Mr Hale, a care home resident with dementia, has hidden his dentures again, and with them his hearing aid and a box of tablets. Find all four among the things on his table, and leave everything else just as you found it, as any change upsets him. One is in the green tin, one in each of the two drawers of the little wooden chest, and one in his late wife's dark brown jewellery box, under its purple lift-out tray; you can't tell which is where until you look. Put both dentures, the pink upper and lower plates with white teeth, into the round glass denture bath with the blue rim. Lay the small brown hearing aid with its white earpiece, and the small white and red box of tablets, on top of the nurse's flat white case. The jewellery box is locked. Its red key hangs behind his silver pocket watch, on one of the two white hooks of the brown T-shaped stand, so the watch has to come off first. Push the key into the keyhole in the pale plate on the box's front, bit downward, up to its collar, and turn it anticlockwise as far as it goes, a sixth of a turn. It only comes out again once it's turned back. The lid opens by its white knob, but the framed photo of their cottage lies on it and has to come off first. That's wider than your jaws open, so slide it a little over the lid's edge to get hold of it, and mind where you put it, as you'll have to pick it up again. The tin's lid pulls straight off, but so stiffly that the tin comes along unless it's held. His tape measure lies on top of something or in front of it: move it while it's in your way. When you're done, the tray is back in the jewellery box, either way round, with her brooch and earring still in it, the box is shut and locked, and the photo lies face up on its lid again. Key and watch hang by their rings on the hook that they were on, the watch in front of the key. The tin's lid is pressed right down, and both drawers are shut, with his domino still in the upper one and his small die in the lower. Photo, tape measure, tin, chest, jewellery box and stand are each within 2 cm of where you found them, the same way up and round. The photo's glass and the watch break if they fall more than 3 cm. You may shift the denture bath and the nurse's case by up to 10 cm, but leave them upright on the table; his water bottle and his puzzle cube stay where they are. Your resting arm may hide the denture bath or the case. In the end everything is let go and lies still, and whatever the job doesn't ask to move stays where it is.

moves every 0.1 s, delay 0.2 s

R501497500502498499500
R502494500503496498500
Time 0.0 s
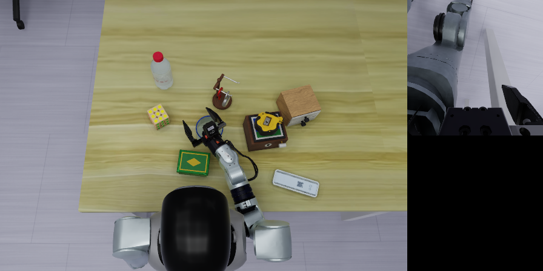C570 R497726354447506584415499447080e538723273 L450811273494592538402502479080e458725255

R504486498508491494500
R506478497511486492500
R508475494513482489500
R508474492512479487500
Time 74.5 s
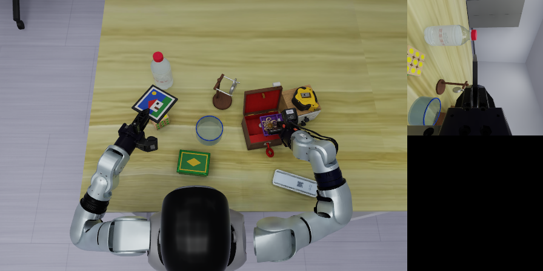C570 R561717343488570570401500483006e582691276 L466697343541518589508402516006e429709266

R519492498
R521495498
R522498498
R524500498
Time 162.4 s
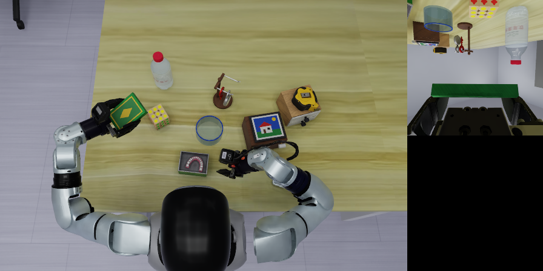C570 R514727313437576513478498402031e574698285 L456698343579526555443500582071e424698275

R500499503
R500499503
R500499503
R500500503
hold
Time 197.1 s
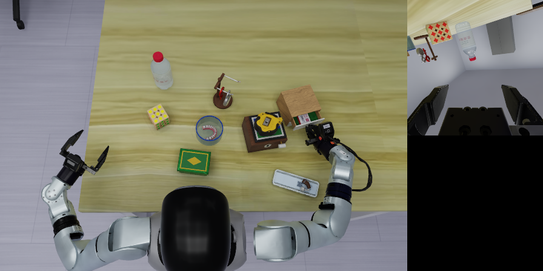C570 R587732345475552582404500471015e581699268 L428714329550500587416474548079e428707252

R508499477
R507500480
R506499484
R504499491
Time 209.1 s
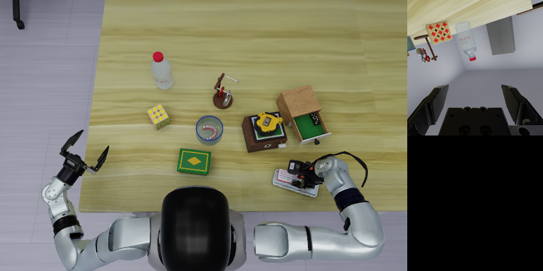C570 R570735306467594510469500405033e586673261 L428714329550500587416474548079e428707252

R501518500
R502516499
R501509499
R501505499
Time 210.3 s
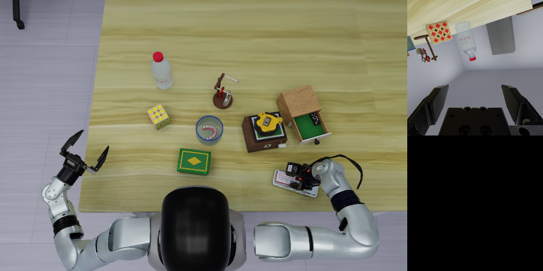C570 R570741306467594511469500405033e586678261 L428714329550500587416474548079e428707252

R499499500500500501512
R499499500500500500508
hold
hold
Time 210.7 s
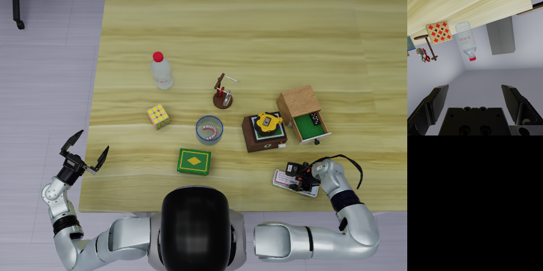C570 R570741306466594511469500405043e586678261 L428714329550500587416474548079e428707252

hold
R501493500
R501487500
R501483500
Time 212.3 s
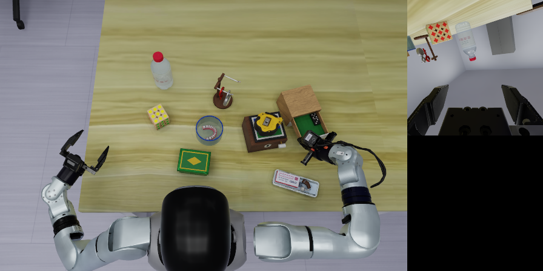C570 R573718334458565564433525430000e586679260 L428714329550500587416474548079e428707252

R522498504508533521500
R527505495504532517500
R527508491502530515500
R521512489500523511500e496516481
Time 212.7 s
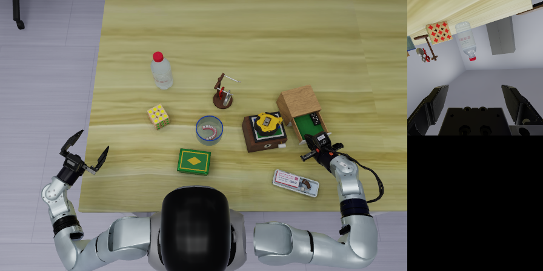C570 R580721334471552580410513459000e586683255 L428714329550500587416474548079e428707252

R514514490500516508500e496517486
R506511494500508504500
R502510497499503501500
R497512506
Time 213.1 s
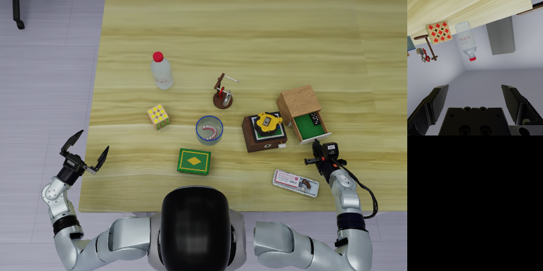C570 R586726330487549586401500485000e585688250 L428714329550500587416474548079e428707252

R495516513
R493514519
R493512520
R492509522
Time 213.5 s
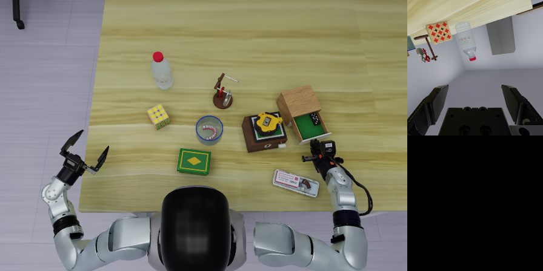C570 R585728335488547587401499486000e584692254 L428714329550500587416474548079e428707252

R492508523
R492507522
R492507521
R493506518
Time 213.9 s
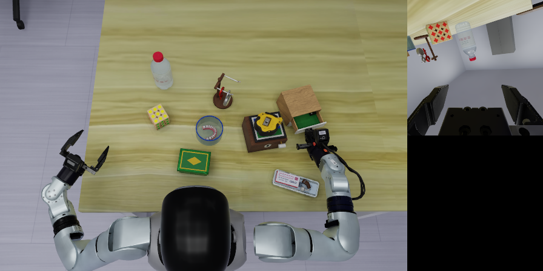C570 R583729344487548587401499486000e583695261 L428714329550500587416474548079e428707252

R494506516
R495505514
R495504513
R496503507
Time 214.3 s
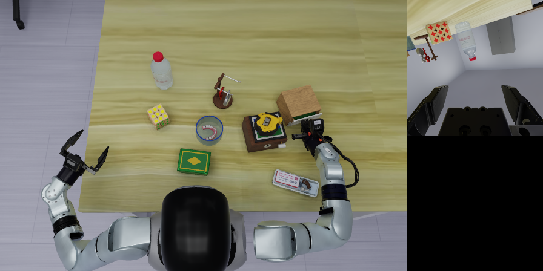C570 R581730351488549586401499487000e581697268 L428714329550500587416474548079e428707252

R497502503
R497500501
R497500501
R497499501
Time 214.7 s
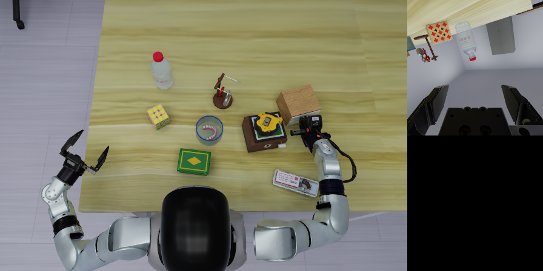C570 R580731353489550586401499488000e580698271 L428714329550500587416474548079e428707252

R497499501
R497499501
R498499501
R498499501
R498499501
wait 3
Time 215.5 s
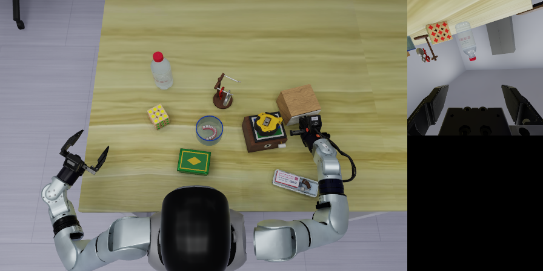C570 R580731353489550586401500487000e580698271 L428714329550500587416474548079e428707252

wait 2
R503497492
R505494484
R508492478
R508489479
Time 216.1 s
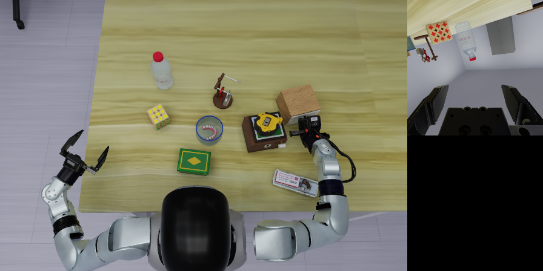C570 R580731350488551585401500486000e581698269 L428714329550500587416474548079e428707252

R510489488503501502528
R511490496503502503528
R518490500504502503520
R525493498503502503500
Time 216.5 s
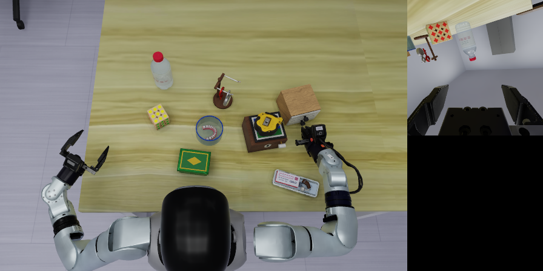C570 R582728345487548587401499486024e583695263 L428714329550500587416474548079e428707252

R527498497501501502500
R526503496499500500500
R519508497497499498500
R512514496495497497500
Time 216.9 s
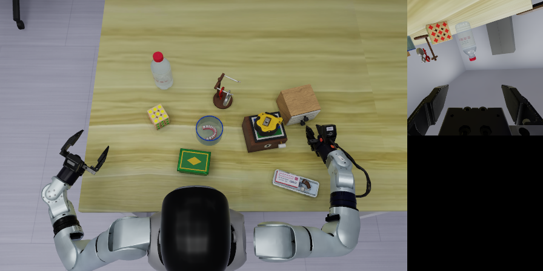C570 R588727345486546588401495486028e583695263 L428714329550500587416474548079e428707252

R504518498495496497500
R499521500495495497500
R494519502496494497500
R492517503497493497500
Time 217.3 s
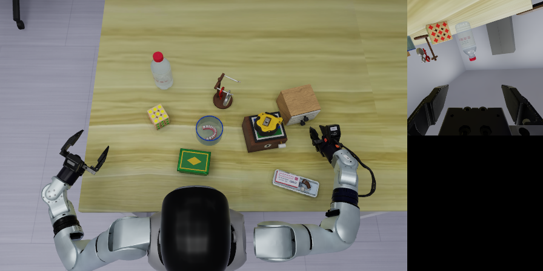C570 R590730346482548586402497482028e583695266 L428714329550500587416474548079e428707252

R494513502498495497500
R496510501498496497500
R499507499498498498500
R501505499
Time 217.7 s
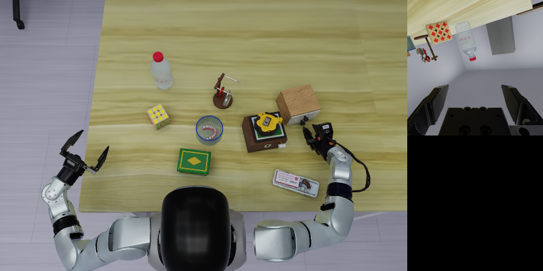C570 R586734348477550583403499474028e581697270 L428714329550500587416474548079e428707252

R503504498
R503503498
R503502498
R502502498
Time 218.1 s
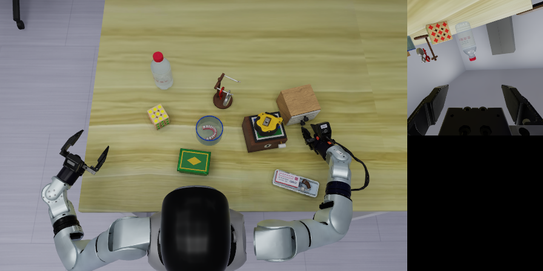C570 R586735348476551582404500473028e581698271 L428714329550500587416474548079e428707252

R502502498
R502502498
R502502498
R502501499
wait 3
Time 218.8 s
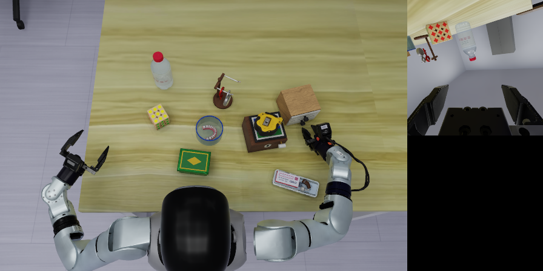C570 R586736348476552582404499473028e581698271 L428714329550500587416474548079e428707252

hold
R498503504
R497507509
R495509513
R495511513
R496511512
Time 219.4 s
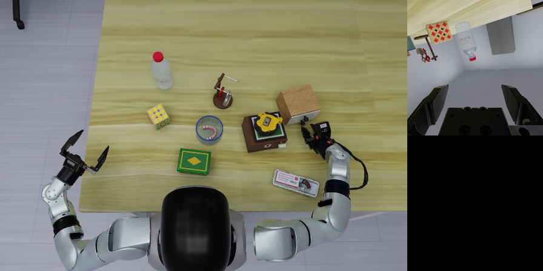C570 R586737350477552582404499473028e579699274 L428714329550500587416474548079e428707252

R496511512
R497508507
R498506502
R497503500
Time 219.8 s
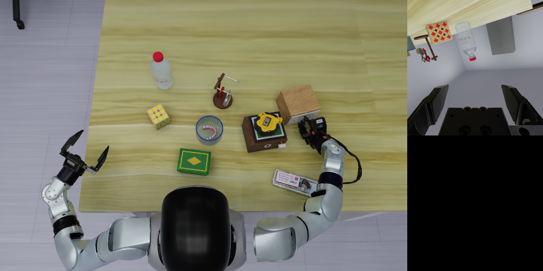C570 R585740354477552582404499473028e577700279 L428714329550500587416474548079e428707252

R496501501
R496501501
R495501501
R497500501
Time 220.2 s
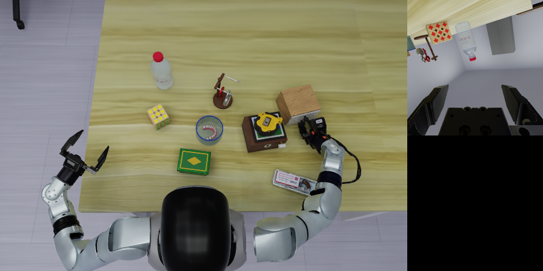C570 R585741354477552582404500474028e576700280 L428714329550500587416474548079e428707252

R498499501
hold
hold
hold
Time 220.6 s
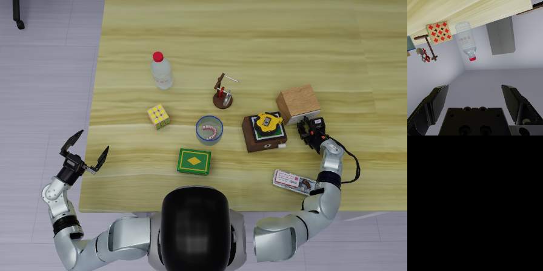C570 R584741354477552582404499473028e576700280 L428714329550500587416474548079e428707252

R499500501501500500480
R499500501500500500480
R500500500500500500490
R501500500500500500494
R501500500500500500494
